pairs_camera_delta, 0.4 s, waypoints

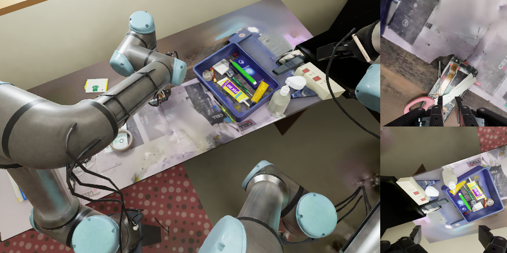R 378 -186 642, -1 -10 100, -100 10 0, 87. L -159 -205 1029, -5 35 93, -56 76 -32, 22. Camera 957, -2 -39 -92

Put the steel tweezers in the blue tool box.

L: position x=+16 y=-6 z=+15 rotation rx=+0.2 ry=-0.2 rz=-0.3 grip=+1
